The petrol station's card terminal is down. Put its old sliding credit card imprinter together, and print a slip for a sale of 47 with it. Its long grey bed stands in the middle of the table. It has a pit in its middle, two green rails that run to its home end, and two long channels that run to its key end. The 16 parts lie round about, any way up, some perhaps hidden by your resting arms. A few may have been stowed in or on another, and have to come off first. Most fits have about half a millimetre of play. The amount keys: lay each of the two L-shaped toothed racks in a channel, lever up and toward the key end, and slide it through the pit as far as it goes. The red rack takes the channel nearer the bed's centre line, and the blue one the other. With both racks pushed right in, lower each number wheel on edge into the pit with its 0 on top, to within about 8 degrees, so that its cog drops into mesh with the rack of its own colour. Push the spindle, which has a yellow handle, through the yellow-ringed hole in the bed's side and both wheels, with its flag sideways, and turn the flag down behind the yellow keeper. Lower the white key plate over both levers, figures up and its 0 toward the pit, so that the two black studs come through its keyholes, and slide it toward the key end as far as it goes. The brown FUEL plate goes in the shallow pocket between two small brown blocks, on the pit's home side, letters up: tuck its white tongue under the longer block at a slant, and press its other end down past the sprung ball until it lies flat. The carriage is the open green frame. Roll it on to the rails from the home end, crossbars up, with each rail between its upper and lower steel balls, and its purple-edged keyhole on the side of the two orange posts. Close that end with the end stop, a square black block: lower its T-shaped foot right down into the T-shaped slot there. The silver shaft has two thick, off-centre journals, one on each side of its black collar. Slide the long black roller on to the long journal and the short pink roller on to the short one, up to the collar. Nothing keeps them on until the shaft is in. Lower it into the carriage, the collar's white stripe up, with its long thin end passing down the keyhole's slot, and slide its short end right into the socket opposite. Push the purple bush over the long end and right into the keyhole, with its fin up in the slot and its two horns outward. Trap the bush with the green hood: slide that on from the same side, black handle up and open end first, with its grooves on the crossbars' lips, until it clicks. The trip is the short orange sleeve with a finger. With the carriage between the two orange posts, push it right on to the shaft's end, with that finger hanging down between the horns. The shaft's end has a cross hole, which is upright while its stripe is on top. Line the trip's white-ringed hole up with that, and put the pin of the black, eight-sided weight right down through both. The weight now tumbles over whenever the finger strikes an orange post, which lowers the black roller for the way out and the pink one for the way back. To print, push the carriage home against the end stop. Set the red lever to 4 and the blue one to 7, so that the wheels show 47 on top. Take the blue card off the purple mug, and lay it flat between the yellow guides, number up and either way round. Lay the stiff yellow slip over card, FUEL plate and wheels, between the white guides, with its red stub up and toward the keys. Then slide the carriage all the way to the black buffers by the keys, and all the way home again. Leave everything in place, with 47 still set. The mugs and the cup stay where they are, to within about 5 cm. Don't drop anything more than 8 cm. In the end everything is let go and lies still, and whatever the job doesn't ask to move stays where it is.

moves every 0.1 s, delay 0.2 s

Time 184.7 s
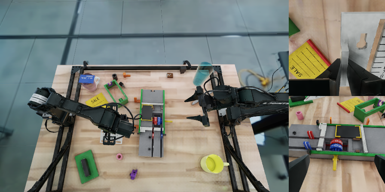C565 R547689318415553499499499600081 L456706304490597523513525404007

L499500499503471493494
L500500499501491498494
hold
hold
hold
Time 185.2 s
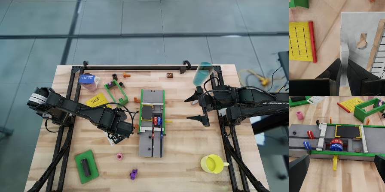C565 R547689318415553499499499600081 L456706304490597524553525419007

hold
L503501499499498499494
L511500494497493498494
L523500487494486496494
L534501482491479495494
L543503478488474495494
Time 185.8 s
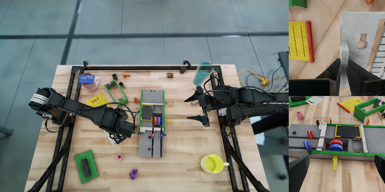C565 R547689318415553499499499600081 L460706302490598519561522424007

L548504477486471496494
L551504477485469497494
L550505479485469498494
L547506481486471499494
L543507484487474500494
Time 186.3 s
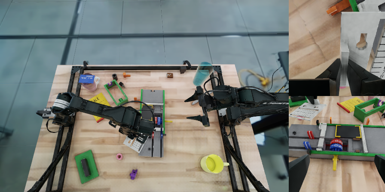C565 R547689318415553499499499600081 L483709291494600493592503461007

L536506488488478500494
L527504492491483500494
L516502495494490501494
L506501498497496501494
hold
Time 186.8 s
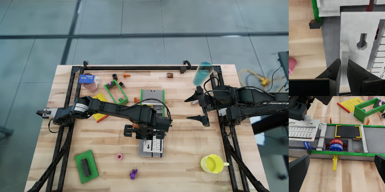C565 R547689318415553499499499600081 L499712286500597475600499495007

hold
hold
hold
L500501500
L499503499
L499504499
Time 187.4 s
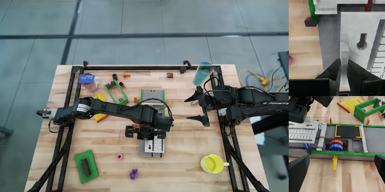C565 R547689318415553499499499600081 L499713286499597474600500496007

L500505500
L500505500
L500505500
L500506500
L499506500
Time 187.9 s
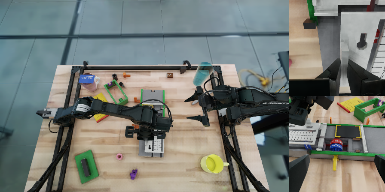C565 R547689318415553499498499600081 L499715286499597474600500496007

L499505500
L500505500
L500505500
L500505500
L500506500
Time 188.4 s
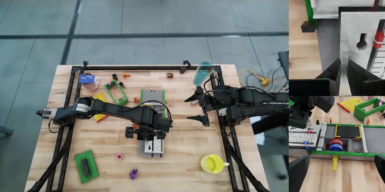C565 R547689318415553499498499600081 L499717286499597474600500496007

L500505500
L500506500
L500506500
L500506500
L499506500
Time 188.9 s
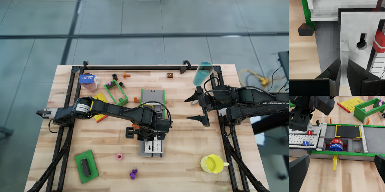C565 R547689318415553499498499600081 L499720286499597474600500496007

L500506500
L500505500
L500505500
L500505500
L500504501
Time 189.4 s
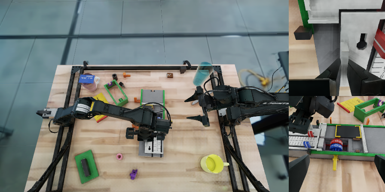C565 R547689318415553499498499600081 L499722286499597474600500496007

L499502500
hold
hold
hold
L500501499
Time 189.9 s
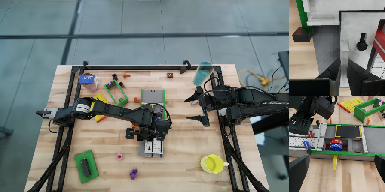C565 R547689318415553499498499600081 L499723285499597474600500495007

L500501497
L500500494
L500500494
L500500497
L500500496
L500500495
L500500494
L500500494
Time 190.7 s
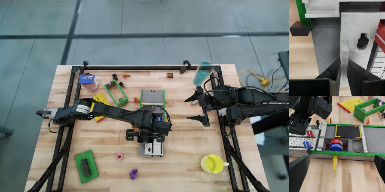C565 R547689318415553499498499600081 L499723283499597474600500495007

L500500496
hold
hold
hold
hold
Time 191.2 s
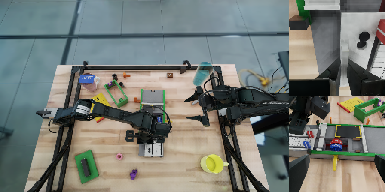C565 R547689318415553499498499600081 L499723283499597475600500496007

L500500499500500500514
L500500499500500500508
L500500499500500500505
hold
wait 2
L500489503
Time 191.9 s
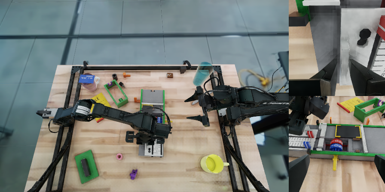C565 R547689318415553499498499600081 L499723282499597474600500495014

L500479505
L500480505500500500540
L500486504500500500540
L500494502500501500540
L500498501500500500536
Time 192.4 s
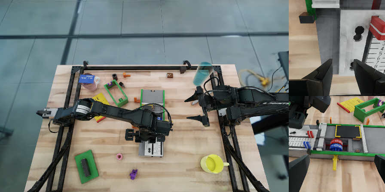C565 R547689318415553499498499600081 L499716283499597474600500496044

L500501501500500500524
L500501501500500500511
hold
hold
hold
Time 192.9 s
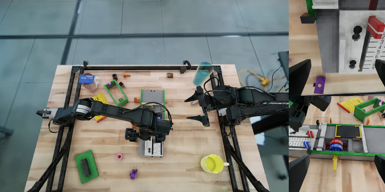C565 R547689318415553499498499600081 L499716284498597474600500496080

L500498501500501499500
L499495503500503498500
L498489506500505495500
L497484508501508492500
L495480511501510489500
L493477513502513487500
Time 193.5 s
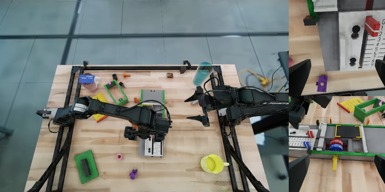C565 R547689318415553499498499600081 L498712285503596474599494489080

L490474515503515484500
L487472517504516483500
L484471519506517481500
L481472521508518481500
L478474520509519480500
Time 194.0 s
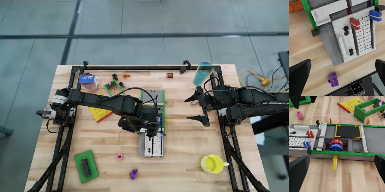C565 R547689318415553499498499600081 L493698293522594476588470463080

L475476520511519479500
L472480521513518479500
L470483521515518479500
L469488520516518480500
L470491519517516480500
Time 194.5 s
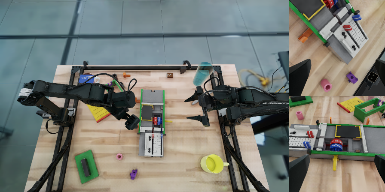C565 R547689318415553499498499600081 L480686303548586481556454431080

L470495518519515481500
L471499517520514482500
L473502516519512483500
L476505514519511485500
L478506512518509486500
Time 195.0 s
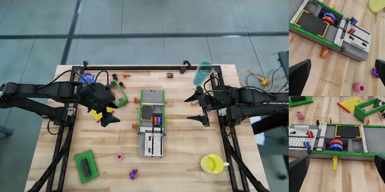C565 R547689318415553499498499600081 L465683312570571490521467408080

L481507511518508488500
L484508510516506490500
L488508508514504491500
L491507506511503493500
L494506504508503495500
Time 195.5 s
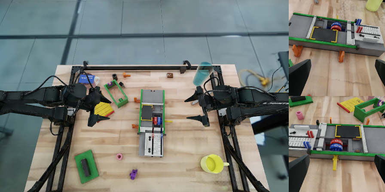C565 R547689318415553499498499600081 L456687317582557499504493400080

L496503503505502497500
L498501501
hold
hold
hold
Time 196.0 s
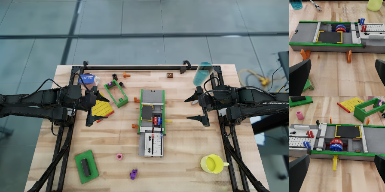C565 R547689318415553499498499600081 L454688318585553501501500400080

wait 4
R500500501
R497500506502501498500
R494500512503503495500
R491499519505503492500
R488501525506504490500
R486503532506504488500
R484506537505504486500
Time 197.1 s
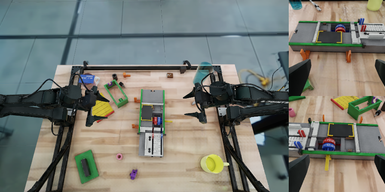C565 R544689325421561506502494600081 L454688318585553501501500400080

R484508544504505484500
R486512548504504483500
R488516554503504483500
R490520557501503483500
R495525559499502483500
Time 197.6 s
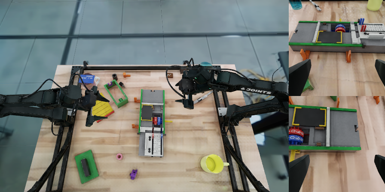C565 R537694347441579515506486599081 L454688318585553501501500400080

R499528559497502484500
R504531558495502485500
R509532556495502487500
R513534551494501488500
R514533545494500490500
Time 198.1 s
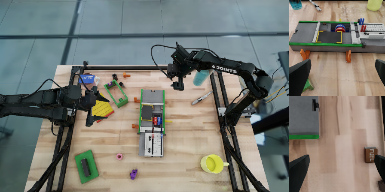C565 R537709376465593511507491599081 L454688318585553501501500400080

R515529537494500492500
R514525529495501495500
R511518521496501496500
R507511512498500498500
R503503506
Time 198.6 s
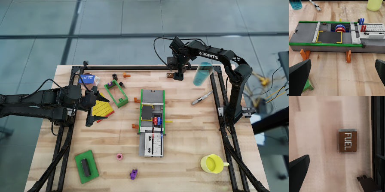C565 R544723393477597502508500600081 L454688318585553501501500400080

R500501502
hold
hold
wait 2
R500499500500500500472
R500500500500500500472
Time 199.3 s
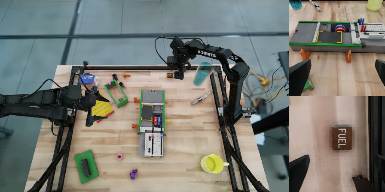C565 R545724394478598501507500600081 L454688318585553501501500400080

R500500500500500500482
hold
hold
hold
hold
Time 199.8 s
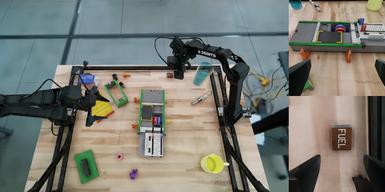C565 R545724394478598501507500600053 L454688318585553501501500400080

R499504501
R497507501
R497509501500500501500
R497509500
R498508501
R499506501
R499505500
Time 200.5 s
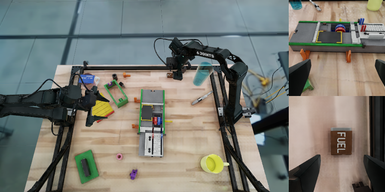C565 R544728395477597502507500600053 L454688318585553501501500400080

R499505500
R499506499
R499505499
R499505499
R500505500
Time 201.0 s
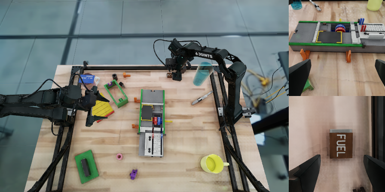C565 R543730395477597502507500600053 L454688318585553501501500400080

R500505500
R500505500
R499505500
R499505500
R500505500
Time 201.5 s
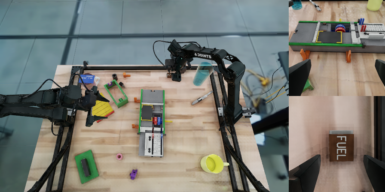C565 R543732395477597502507500600053 L454688318585553501501500400080

R500504500
R499504499
R499503499
R500503499499499500460
R501502500499499500460
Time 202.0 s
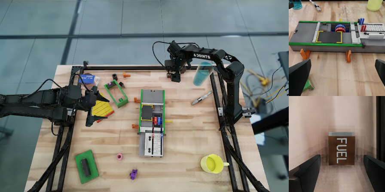C565 R542734395477597502507500600053 L454688318585553501501500400080

R500500500500500500460
R501500500500500500470
R501500500500500500470
R500500500500500500470
hold
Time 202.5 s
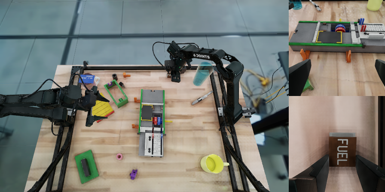C565 R542734395477597501506501600032 L454688318585553501501500400080

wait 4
R501488499
R501476499
R500459500
R501450499
R500458499
R500473499
R500489500
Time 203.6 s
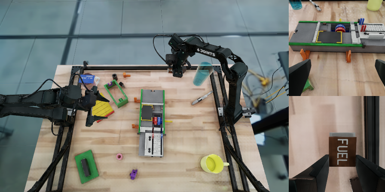C565 R542716395477597501506501600032 L454688318585553501501500400080

R499496501
hold
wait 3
R496499496
R487499483499500498490
R476499466497499496490
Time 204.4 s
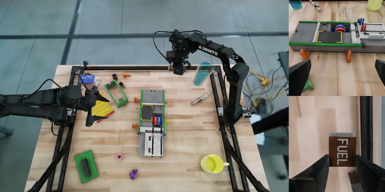C565 R542714394477597501506501600032 L454688318585553501501500400080

R468498449496499494490
R465498437497500493490
R466498427498500492490
R471497423499500491490
R478496423500499491490
